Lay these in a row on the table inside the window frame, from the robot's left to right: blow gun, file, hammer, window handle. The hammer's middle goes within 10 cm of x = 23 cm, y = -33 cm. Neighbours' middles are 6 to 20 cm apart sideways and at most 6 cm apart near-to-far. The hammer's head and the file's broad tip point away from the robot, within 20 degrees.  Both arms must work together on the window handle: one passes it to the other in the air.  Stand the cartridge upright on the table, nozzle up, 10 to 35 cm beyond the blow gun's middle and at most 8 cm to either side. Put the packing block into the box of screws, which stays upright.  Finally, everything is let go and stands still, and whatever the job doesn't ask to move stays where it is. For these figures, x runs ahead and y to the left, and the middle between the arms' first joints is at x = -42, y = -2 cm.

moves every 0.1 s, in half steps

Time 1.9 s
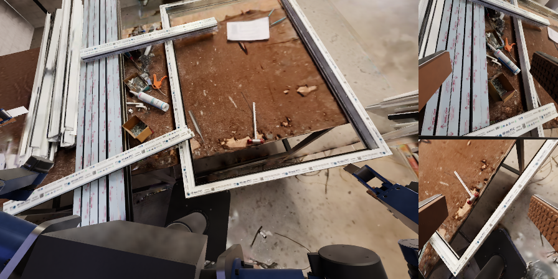C569 R588611263507582557570536439075 L338610320511562578592464516075

R497510517
R495520534
R491536552496498500500
R486546566491494500500
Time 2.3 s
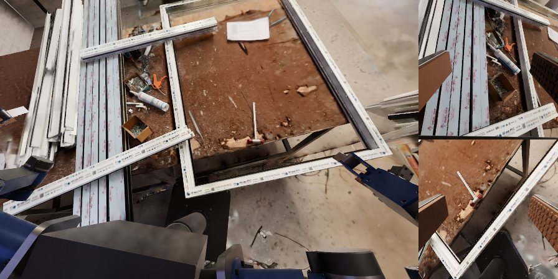C569 R585615273506582557572536441075 L338610320511562578592464516075

R486564570482492495500
R483572575479488493500
R478584577475484491494
R473588577474482490494
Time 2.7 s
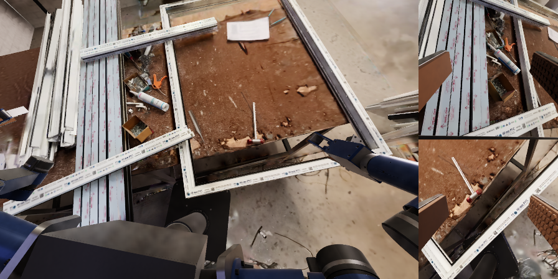C569 R579630291504589545580525445072 L338610320511562578592464516075

R468592574472480489492
R466590570472478489500
R461594570472476489494
R459594569474476490500
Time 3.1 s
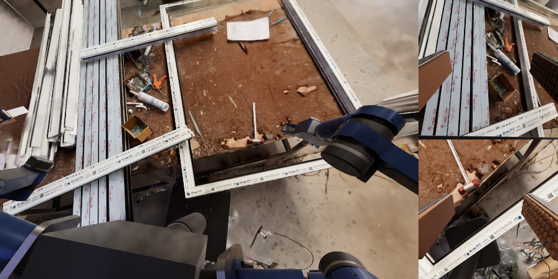C569 R571650306504596527589509456064 L338610320511562578592464516075

R459594569474476490494
R461592570474476490500
R460590567474476490495
R458594568474478490500
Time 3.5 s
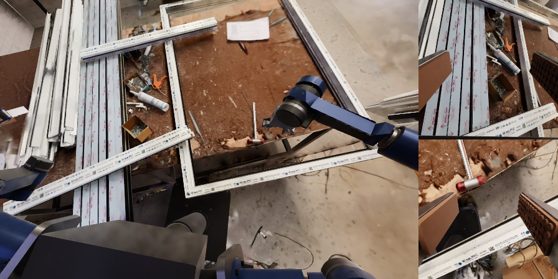C569 R561670321508599509596495472058 L338610320511562578592464516075

R459596566475478491494
R460598564477480492500
R461598561480482491495
R463596557482482492500
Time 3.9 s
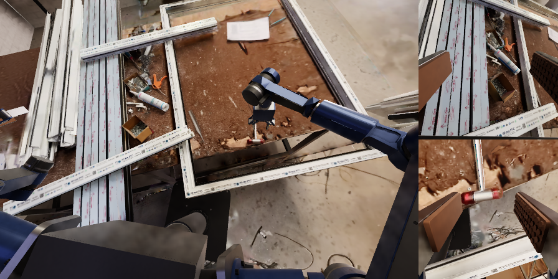C569 R553691335513599494598486489052 L338610320511562578592464516075

R475584545487488495500
R484572532491492495500
R499552518495496497500
R503534506
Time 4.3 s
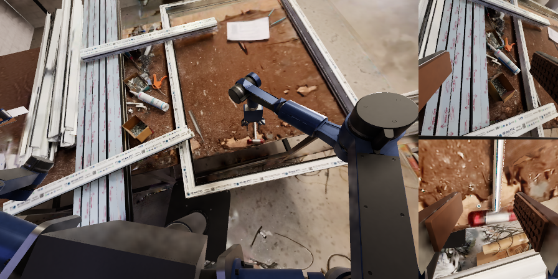C569 R549705339516598488598483496052 L338610320511562578592464516075

R510512506
R509498505
R509494505
R510494508
R510494508
R509492505
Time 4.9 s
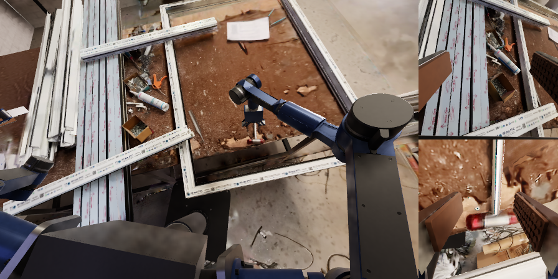C569 R549707339516598488598483495052 L338610320511562578592464516075

R507494504
R504498505
hold
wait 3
R510512499500500500495
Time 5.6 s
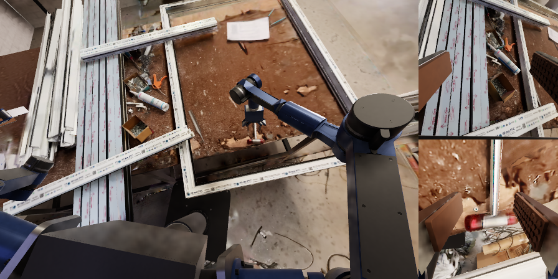C569 R550707340516598488598483495051 L338610320511562578592464516075

R519526495500502500495
R517530494
R514530496
R509528496
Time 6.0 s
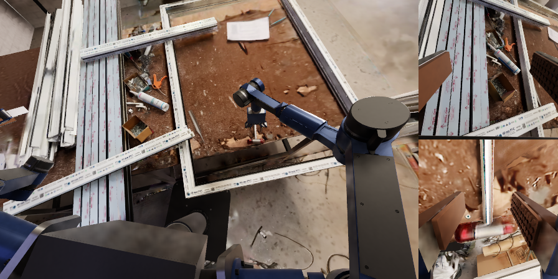C569 R554712339516598488598483494047 L338610320511562578592464516075

R506528497
R504524497
R502520497
R501510498500500500460
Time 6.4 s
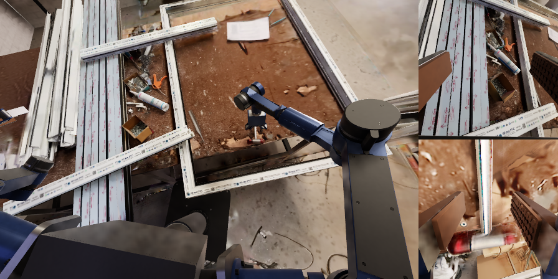C569 R555717339516598488598483494041 L338610320511562578592464516075

R500504500500500500460
R502502501500500500466
R500500500500500500485
R500500500500500500488
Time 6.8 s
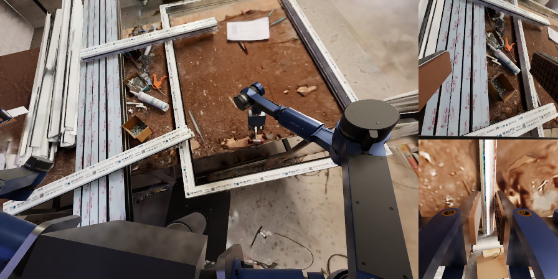C569 R555717339516598488598483494013 L338610320511562578592464516075

R500500500500500500488
R500500500500500500488
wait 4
R500482504
R499462506
R498458520507518499490
R500462530512538500490
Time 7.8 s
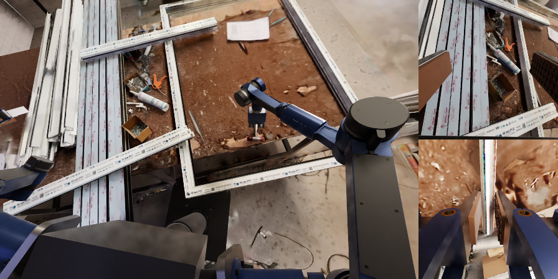C569 R554711341515598489597483484013 L338610320511562578592464516075

R499470531516558500490
R499478531521572500490
R501482528521576503490
R499482527520576504490
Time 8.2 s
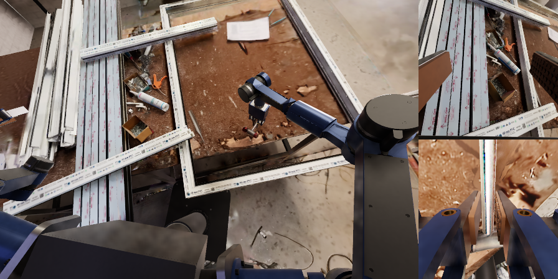C569 R554707347511599496573490433013 L338610320511562578592464516075

R502484526519576506490
R502486526517576507490
R502486526516576509490
R499488527516576511490
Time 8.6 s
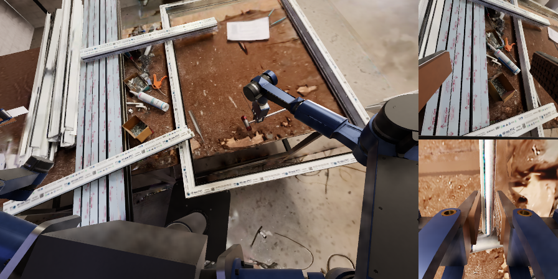C569 R553704353505600505522503402013 L338610320511562578592464516075

R500492525514576512490
R502494526514578512490
R499496527513576514490
R499498527511576517490
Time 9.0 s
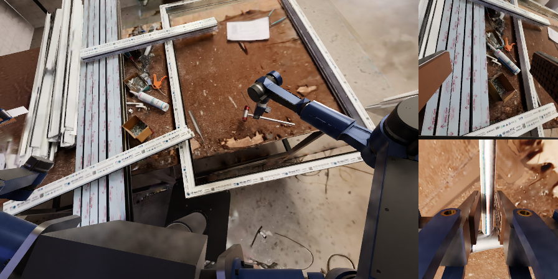C569 R553703359500599513461512409013 L338610320511562578592464516075

R499498527510576519490
R499498527510576519490
R499498527509576521490
R499500527510574524490
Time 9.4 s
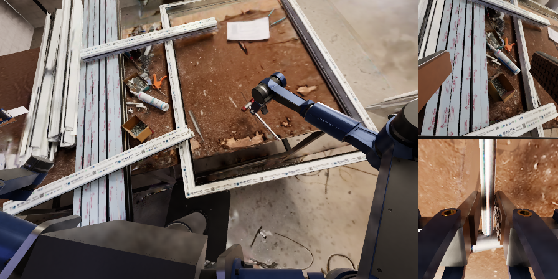C569 R552703365495597522415507448013 L338610320511562578592464516075

R500500530509574525490
R500500530506574526490
R497502530504568525490
R497506530504562525490
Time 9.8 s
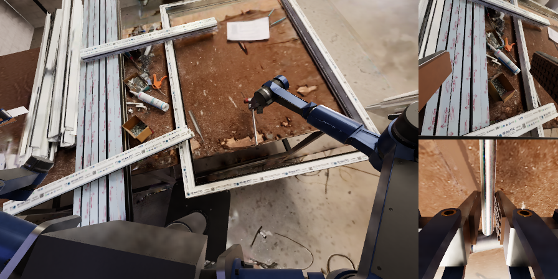C569 R551703371490595530401490500013 L338610320511562578592464516075

R498512529503544520490
R499518527500526512490
R498528524500514504490
R495538518
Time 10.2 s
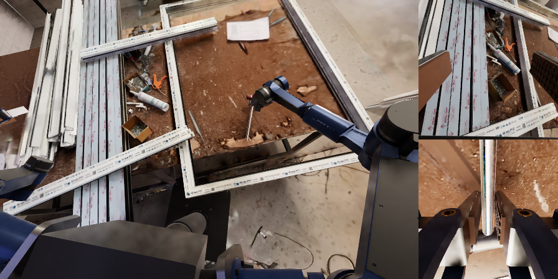C569 R552708377489594533403483518013 L338610320511562578592464516075

R494534510
R496526503
R499524502
R500524500
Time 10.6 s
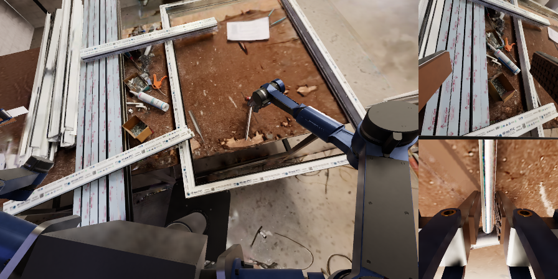C569 R551713378489594533403482518013 L338610320511562578592464516075

R500522500
R498520499
R500512500500498500534
R500504500500500500534
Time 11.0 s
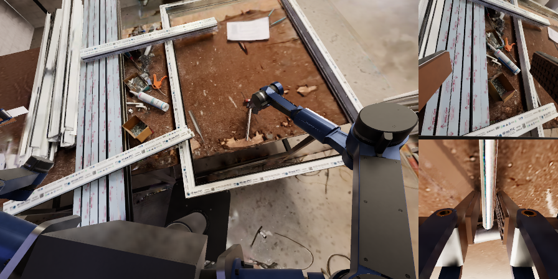C569 R551716378489594533403482518026 L338610320511562578592464516075

R500500500500500500528
R500500500500500500510
hold
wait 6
R499482497
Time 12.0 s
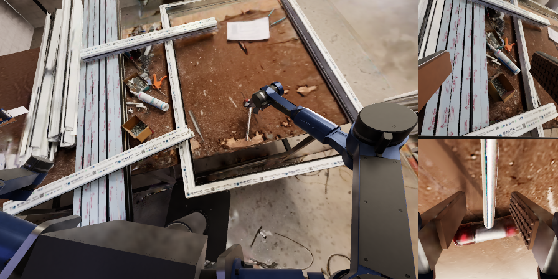C569 R551716378489594533403482518045 L338610320511562578592464516075

R500464496
R480448491503494499500
R459438484507488499500
R430438477512476500505
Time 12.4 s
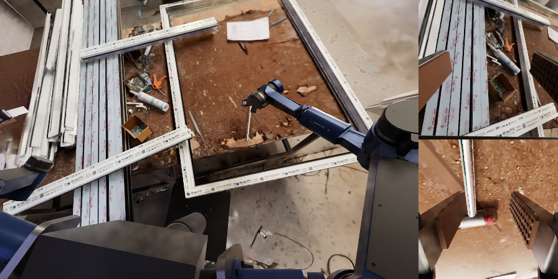C569 R543706375487593535402482510045 L338610320511562578592464516075

R413440472514468499505
R402448471516464500500
R397454470519462499500
R394464468521460500500
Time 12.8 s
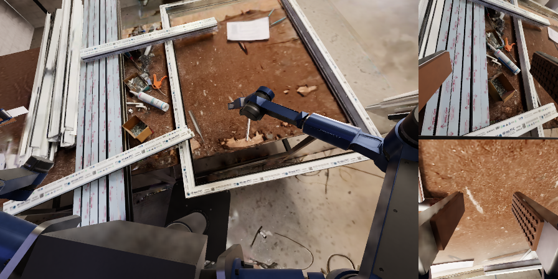C569 R522695368476588542403483481048 L338610320511562578592464516075

R391472469521456500500
R390482468520456497500
R389488470520458497500
R381498471519458499500
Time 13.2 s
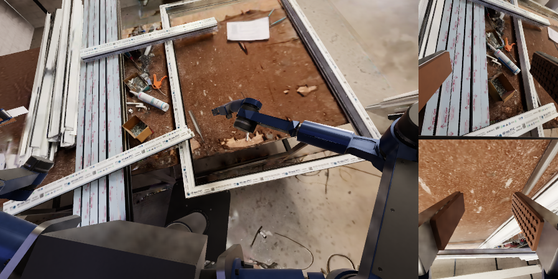C569 R499690363463581546414490449048 L338610320511562578592464516075

R386506475518462501500
R387514476516464500500
R390522480514466499500
R411532487510476499500
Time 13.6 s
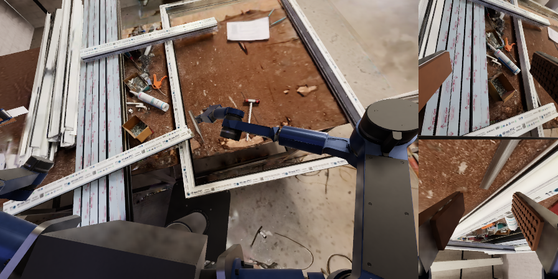C569 R475693358451576544431497428048 L338610320511562578592464516075

R430540493507486499500
R458536497504492500500
R479532500
R494516503
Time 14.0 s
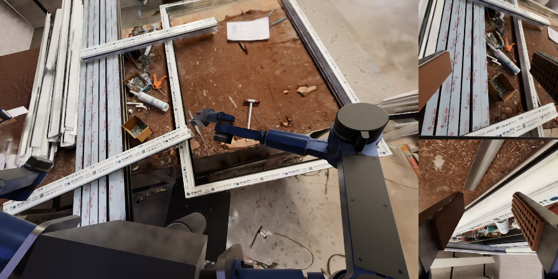C569 R468700359449574544434499425048 L338610320511562578592464516075

R498504499
R500500500
hold
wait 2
R497520505
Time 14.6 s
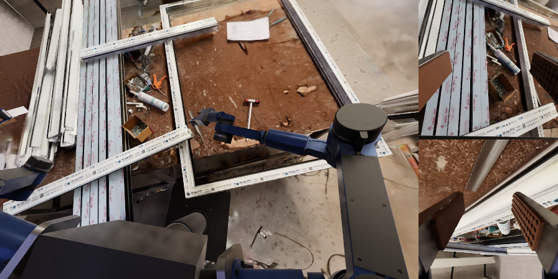C569 R468701359449574544435500424048 L338610320511562578592464516075

R495538513
R493546512498500499495
R492542510498500499495
R489536508
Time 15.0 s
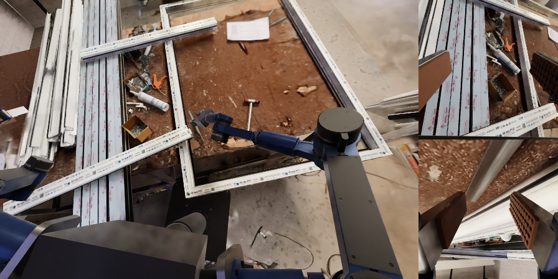C569 R466709362449575543435500424044 L338610320511562578592464516075

R490534506
R490530506
R490530506
R491526504
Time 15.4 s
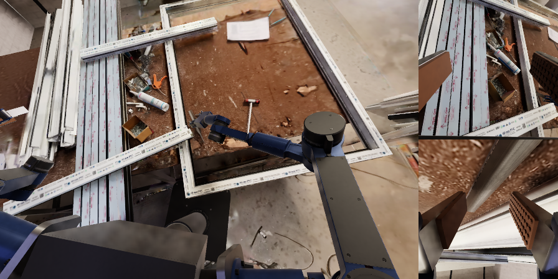C569 R465715363449575543435500424044 L338610320511562578592464516075

R492522502
R501510503500500500486
R510502503500500500486
R522500510500500500491
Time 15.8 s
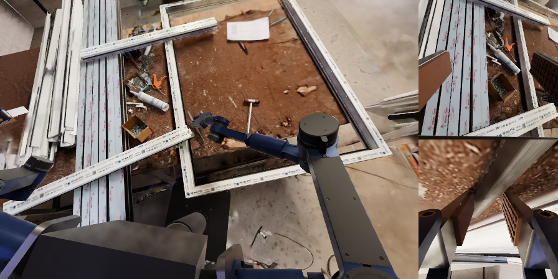C569 R464718364449575543435499424029 L338610320511562578592464516075

R529500514
R525500512499510502500
R519500511500520500500
R513502505501528498500
